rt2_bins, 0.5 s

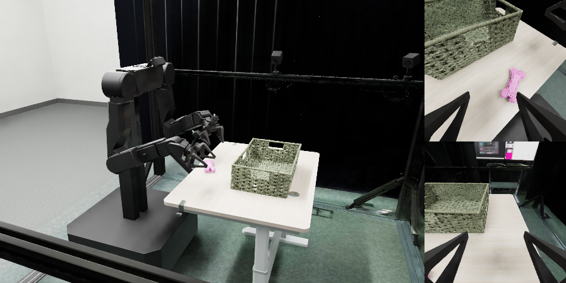R 448 -231 147, 95 0 -32, 0 -100 1, 99. L 370 81 116, 59 -49 -65, -62 -78 2, 81. Camera 887 -1406 693, -32 88 -34, 94 34 0

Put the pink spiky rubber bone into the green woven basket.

0 128 128 128 128 128 128 2 108 89 114 157 161 57 77
